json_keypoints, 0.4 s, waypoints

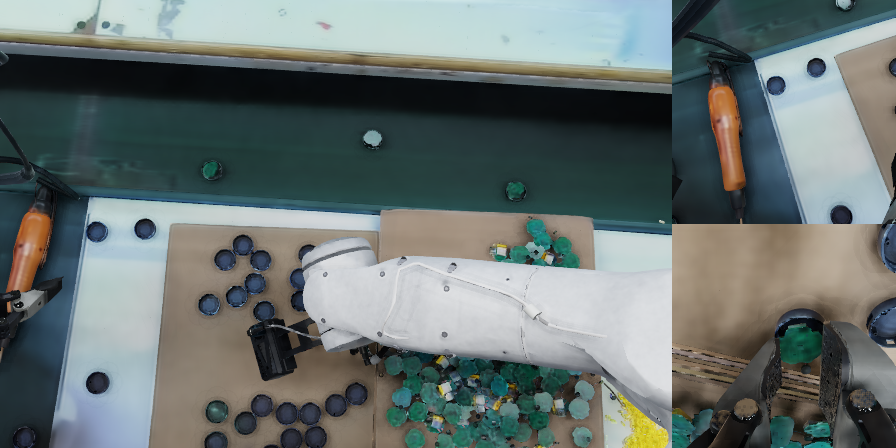R 339 -22 1, 0 0 -100, 93 37 0, 20. L 356 348 210, 77 -22 -60, -29 -96 -3, 120. Camera 229 -13 928, 25 2 -97, 7 -100 0
{"right": {"points": [338.3, -21.9, 121.5, 320.0, -29.5, 1.5, 357.1, -14.6, 1.5]}, "left": {"points": [263.6, 374.0, 281.5, 336.3, 281.0, 208.1, 376.5, 415.2, 211.8]}}

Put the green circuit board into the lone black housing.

{"right": {"points": [338.6, -22.1, 117.0, 325.7, -27.5, -3.0, 351.5, -16.6, -3.0]}}
